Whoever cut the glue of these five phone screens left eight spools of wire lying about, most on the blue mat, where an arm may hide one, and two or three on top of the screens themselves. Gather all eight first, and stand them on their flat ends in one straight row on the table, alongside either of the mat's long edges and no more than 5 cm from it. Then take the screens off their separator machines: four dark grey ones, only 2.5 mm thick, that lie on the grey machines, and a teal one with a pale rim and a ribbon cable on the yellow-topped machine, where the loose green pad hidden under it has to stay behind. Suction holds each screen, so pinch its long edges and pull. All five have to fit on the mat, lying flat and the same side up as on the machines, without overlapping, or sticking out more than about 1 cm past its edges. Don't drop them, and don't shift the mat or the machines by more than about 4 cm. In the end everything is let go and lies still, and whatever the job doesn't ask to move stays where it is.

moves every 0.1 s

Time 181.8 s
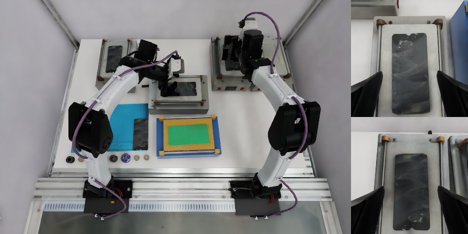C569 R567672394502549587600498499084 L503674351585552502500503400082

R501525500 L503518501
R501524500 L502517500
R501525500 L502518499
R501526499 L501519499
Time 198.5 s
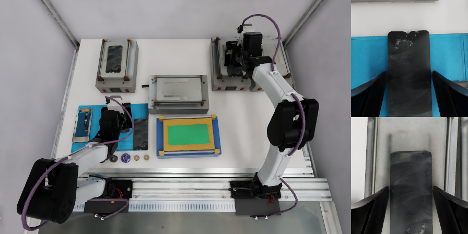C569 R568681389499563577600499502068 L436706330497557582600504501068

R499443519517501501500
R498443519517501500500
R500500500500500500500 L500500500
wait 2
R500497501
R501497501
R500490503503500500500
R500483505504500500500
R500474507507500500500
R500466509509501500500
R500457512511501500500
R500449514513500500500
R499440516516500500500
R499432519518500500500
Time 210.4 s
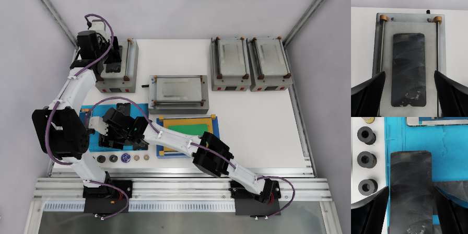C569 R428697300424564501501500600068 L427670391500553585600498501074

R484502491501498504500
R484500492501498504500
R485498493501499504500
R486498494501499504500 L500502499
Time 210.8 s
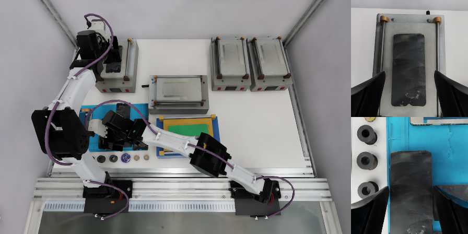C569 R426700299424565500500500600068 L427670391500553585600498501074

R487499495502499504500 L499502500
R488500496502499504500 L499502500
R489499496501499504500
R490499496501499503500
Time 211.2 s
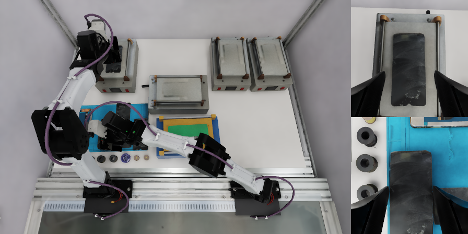C569 R425700299423564500499499600068 L427670390500553585600498501074

R491499495501499503500
R492499495
R492498495501499503500
R492498495
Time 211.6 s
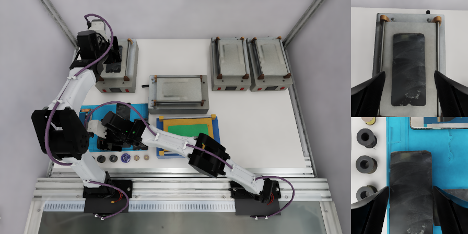C569 R425700299422563500499499600068 L427670390500553585600498501074

R493499495
R495500496
R498500499
R499497502
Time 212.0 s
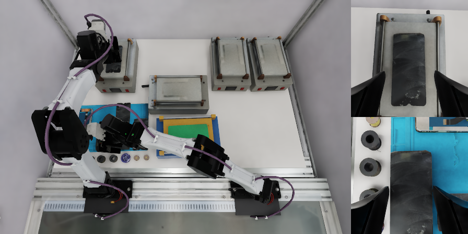C569 R423701297422562499498498600068 L427670390500553585600498501074

R499496503
R500496503
R500496503
R500496503
R500496503
R500497503
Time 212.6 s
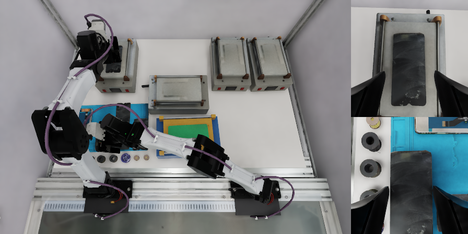C569 R423700297421562499498498600068 L427670390500553585600498501074

R501498502
R501499502
hold
R501500501 L500503501500500501510
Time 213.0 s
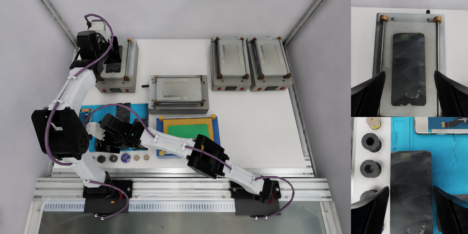C569 R423700297421562499498498600068 L427670390500553585600498501075

R500501500 L500507503500500501510
R499504500 L500513506500501501508
R499506500 L499520508
R499506500 L499520508
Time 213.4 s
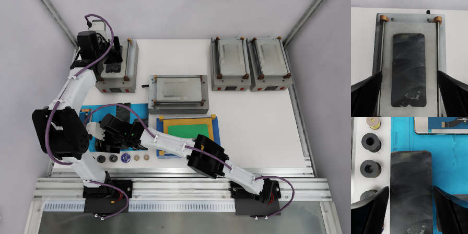C569 R423700297421562500498498600068 L427671391500553585600498501084

R499508500 L500524509
R498511500 L500524508
R499512500 L500522507
R499514500 L500522506
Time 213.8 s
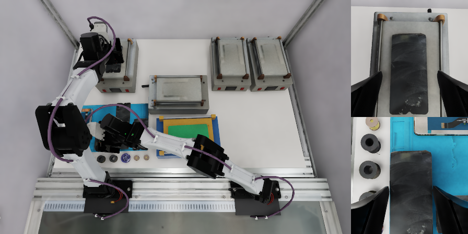C569 R422701297421561500498498600068 L427675393500553585600498501084

R500514500 L500521505
R500514500 L500520505
R501513500 L500518504
R501514500 L500519503
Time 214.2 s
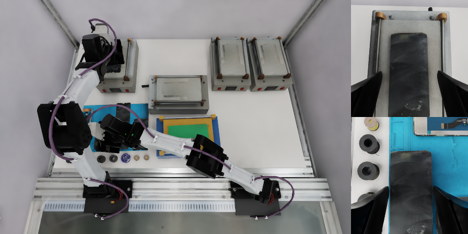C569 R422701298420561500498498600068 L427677393500553585600498501084

R502516500 L500520503
R503516499 L500518503
R503516499 L500517502
R503515498499500497500 L500514502
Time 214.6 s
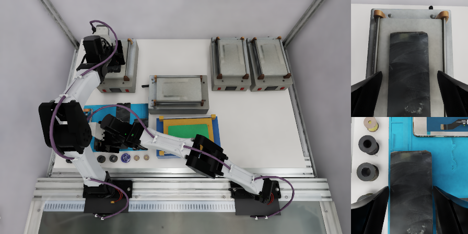C569 R421701298420560500498497600068 L427679394500553585600498501084

R504515498499500497500 L500512501
R504515499499500497500 L500512502
R504514499499500497500 L500512502
R504512499 L500511501
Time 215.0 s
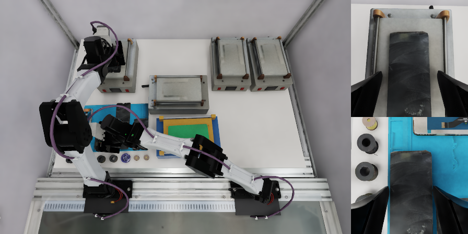C569 R422703298421561500498498600068 L427680394500552585600499501084

R503510498 L500509500
R503507499 L500504499
R502504499 L500505499
R502503499 L500504498
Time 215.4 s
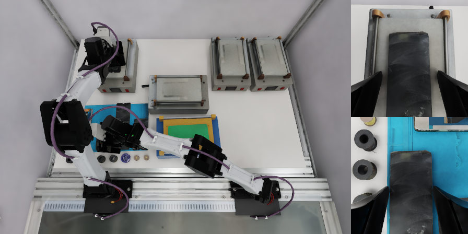C569 R422705298421562500498498600068 L427681395500552586600499500084

R501502499 L500504498
R501501499 L500505498
L500504498
L500504498
L500504498
L500504498
L500504498
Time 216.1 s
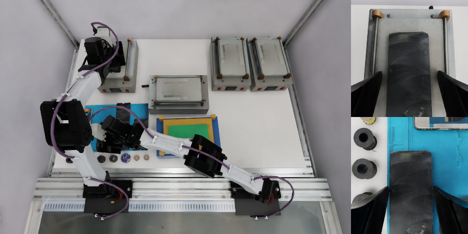C569 R422705298422562500498498600068 L427681395500552586600499500084

R500499500500500500514 L500504498498500501494
R500499501500500500506 L500504498498500501494
L499504498498500501488
R500498500500500500495 L498504498498499501488
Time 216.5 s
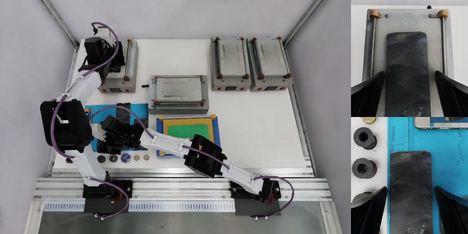C569 R423705298422562500498499600074 L428681395501552586600499499074

R499496500500500502500 L498504498498499501488
R499494500500500503500 L499504498498499501488
R499485501500500506500 L501504498498500500488
R498475500500500508500 L501504498498500500494
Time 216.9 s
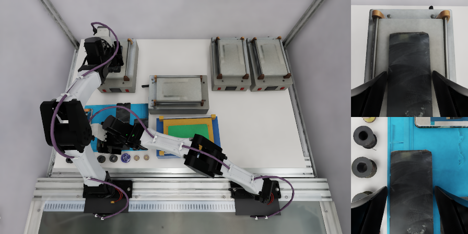C569 R423706297421562499498499600073 L427681395500552586600499500068

R502466500501500507500 L501498500499500500494
R506458501501501505500 L501493502501500500494
R517453500501503502500 L501486504502500500504
R525447500501504501500 L500479505504500500500
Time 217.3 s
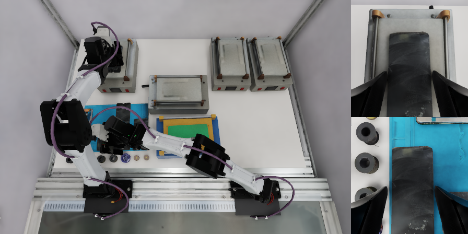C569 R426705296422563499499500600073 L427681395500552585600499500068

R533444502501506501500 L500470507507500500500
R536443505502507502500 L500461509509500500500
R540447507502509502500 L501453511512500500500
R542453507501509501500 L501444513514500500500
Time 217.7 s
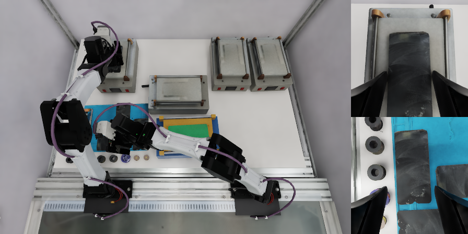C569 R437695296424565504505500600073 L427681395500553585600499500068

R530462506501507502500 L500444513514500500500
R529461505501507503500 L500436515516500500500
R532460504501507503500 L500428517519499500500
R527466502501505503500 L500428517519500500500
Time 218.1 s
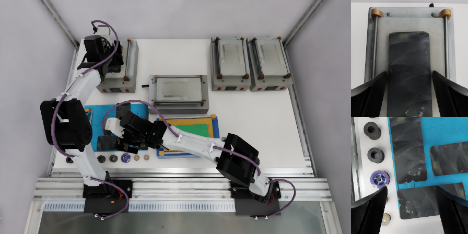C569 R447690297426567508511500599073 L427681395500554584600499500068

R515466504502504504500 L499428517520499500500
R504470504502502505500 L499428517520499500500
R502479502502502504500 L499428517520499500500
R501482501501501504500 L499428517520499500500
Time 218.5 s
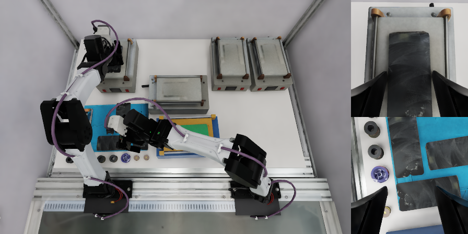C569 R449687298426566510513500599073 L427681395501555584600499500068

R501481501501501504500 L499428517520499500500
R501482501501501504500 L499429516520499500500
R500483501501501503500 L499429517521499500500
R500489501 L499429517521499500500
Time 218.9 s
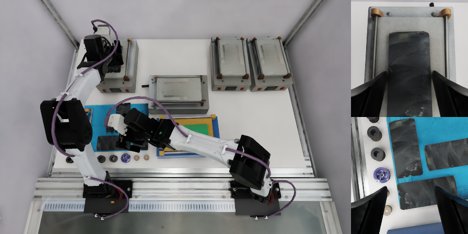C569 R449682298424564511513499599073 L427681395501555583600499500068

R500497501 L499429517521499500500
R500503501 L499429517521499500500
R500504501 L499430516520499500500
R501503501 L499433516520499500500
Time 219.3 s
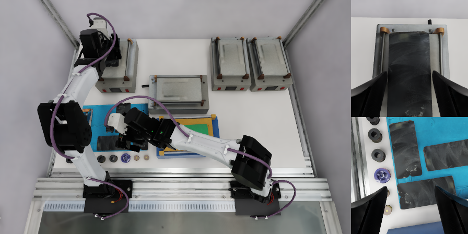C569 R449681298423563511514499599073 L426666398499544590600500501068

R514495501500502499500 L501456509514500500500
R527488501500504499500 L502493505504501500500
R528487500500504499500 L503526504496501500500
R532477501500505500500 L503531504493501499500
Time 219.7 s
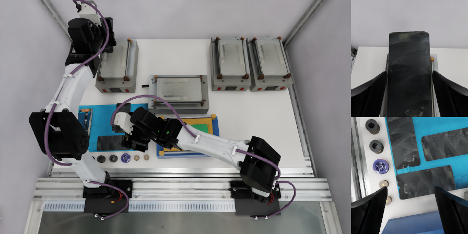C569 R456679298425564513517499599073 L426649400499529596600500501068

R532475502501506501500 L503526505495501499500
R528487499499504499500 L503526505494501499500
R533489499499505498500 L503530504493501499500
R535490500499505498500 L503534503492501499500
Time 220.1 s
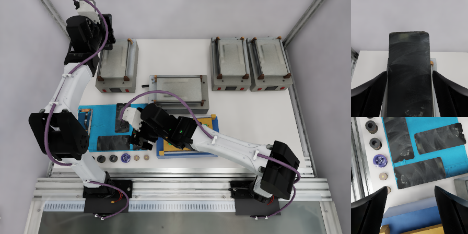C569 R464672299424563517522499598073 L426646401499526596600500501068

R530496498498504497500 L503538502492501499500
R533492499499505497500 L503540502491501499500
R534490500499506498500 L503539502491501499500
R542495499498506497500 L503538502492501500500
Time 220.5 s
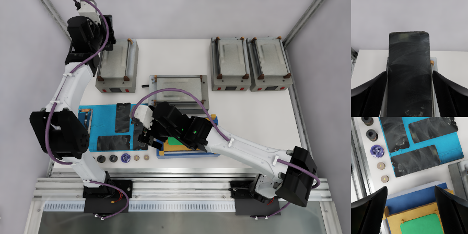C569 R474668299426563521527499596073 L426649402499528596600500501068

R545494500498507497500 L502531500493501500500
R542494501498507498500 L502519498495501500500
R539497499498506497500 L502507497
R536501498498505497500 L502501498
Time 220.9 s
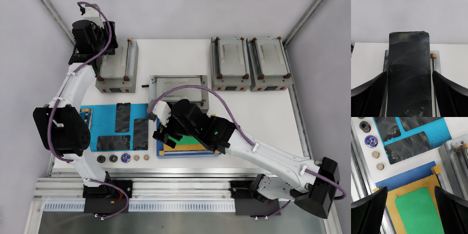C569 R487663300427563527534499594073 L426656402499533594600500501068

R534503498498504496500 L502500498
R523505498498503496500 L501500498
R521505498498502497500 L501499498
R518505497498501497500 L501498499
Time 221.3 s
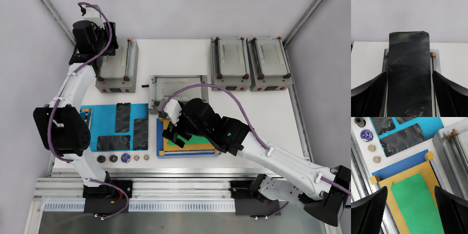C569 R495662300429563530538499592073 L426656401499534594600500501068

R518507497498500497500 L500497499
R516504498498500497500 L500496499
R513504497499499497500 L500496500
R512506496498498497500 L500496500
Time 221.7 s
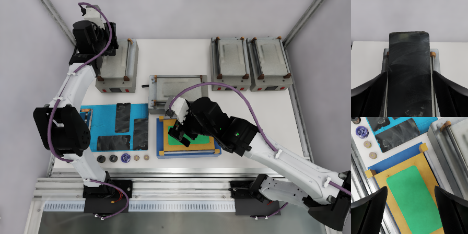C569 R499661301430564532541500591073 L427657401500534594600500501068

R510507496498497497500 L500496500
R509507496498497498500 L500496500
R508507495499496498500 L500496500
R509507495499496498500 L499496500
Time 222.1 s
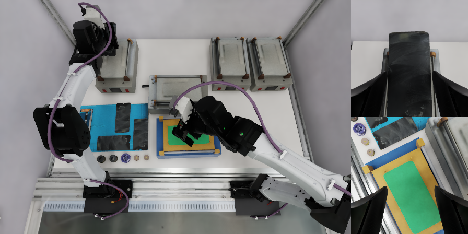C569 R503661301431564532542500591073 L427657401500534594600500501068

R507506495499496498500 L500497500
R504505495499496498500 L500496500
R501507495498496498500 L499497500
R500508495498496498500 L500497500
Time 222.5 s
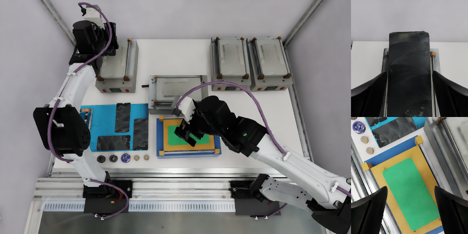C569 R504660301431564533542499591073 L427657401500534594600500501068

R499508495498496498500 L500497500
R499507496499496498500 L500497500
R499507496499497498500 L499497500
R499507497 L499497500
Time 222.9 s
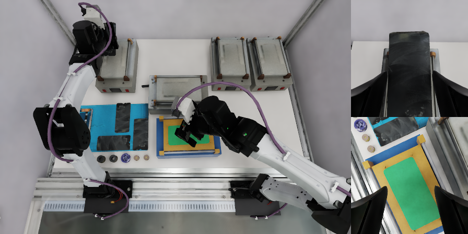C569 R504661301430565531540499592073 L427657401500534594600500501068

R499506498 L500497500
R499504499 L500497500
R499503500 L500497500
R499502501 L500497500
R499502501 L500497500
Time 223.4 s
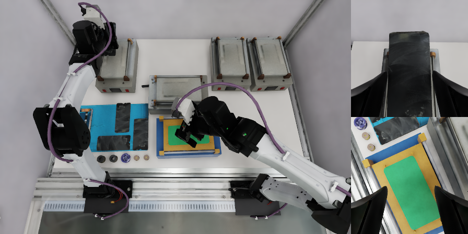C569 R504662300431565530539499592073 L427656401500534594600500501068

R499502501 L500498500
hold
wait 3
L499501498
L499501495
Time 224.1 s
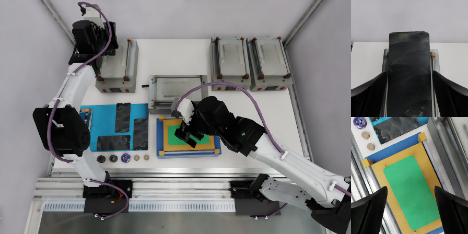C569 R504662300431566530539500592073 L427656401500534594600500501068

L497504486
L495506478
L492508469499499500500
L490507465
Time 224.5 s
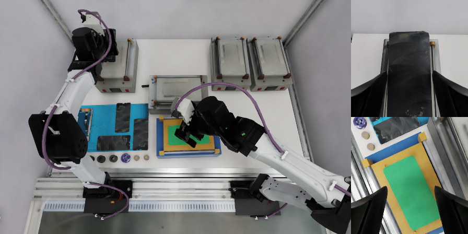C569 R504662300431566530539500592073 L427658393500536593600500500068

L490508462499500500500
L488509461
L485511462498500500500
L483513462497499500500
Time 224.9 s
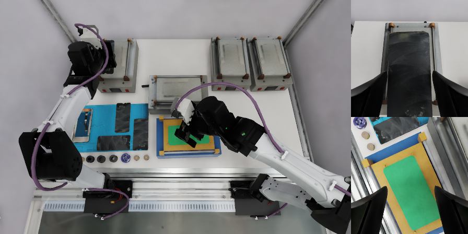C569 R504662300431566530539500592073 L425660379500538593600499500068

L484515462496499500500
L485517461496499500500
L486519460495500500500
L486520459495500500500
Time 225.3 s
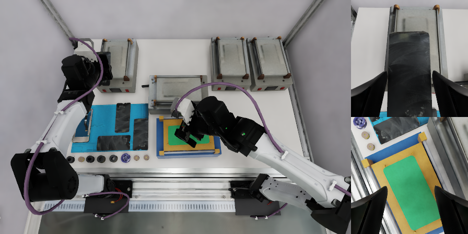C569 R504662300431566530539500592073 L422662366500540592600499501068

L486520459494500500500
L486523458493500500500
L487525458492500500500
L488529457491500500500
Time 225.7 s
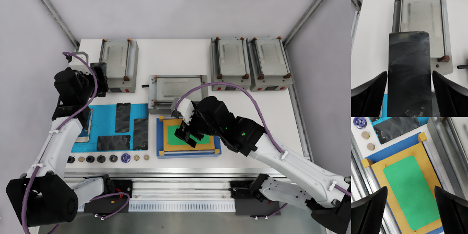C569 R504662300431566530539500592073 L419663354499541591600499502068

L489533456490501500500
L489535456490501500500
L489538457489501499500
L490540459489501499500
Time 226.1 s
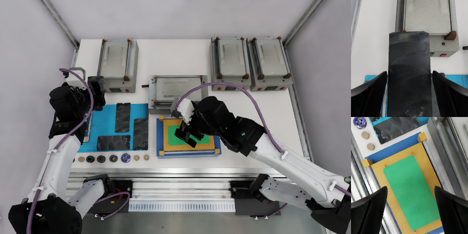C569 R504662300431566530539500592073 L416668341498544590600500502068

L492544464489501499500
L494547468490501499500
L496549475490501499500
L496548480491501499500
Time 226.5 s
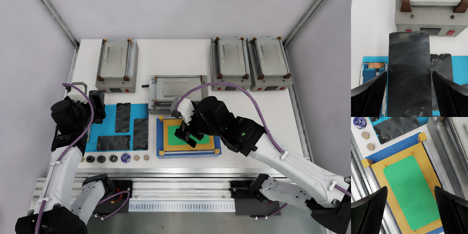C569 R504662300431566530539500592073 L414679331498550586600500502068

L496542488494501499500
L496538493496501499500
L496536497
L497533499
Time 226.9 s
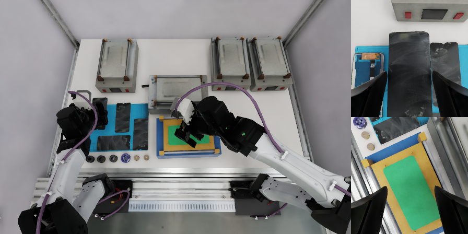C569 R504662300431566530539500592073 L414689328499553585600500501068

L496526500
L496521501
L496518502
L497521500
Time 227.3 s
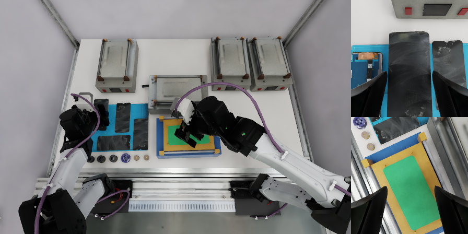C569 R504662300431566530539500592073 L414692329499552585600500501068

L498521499
L498520498
L498519498
L498521498
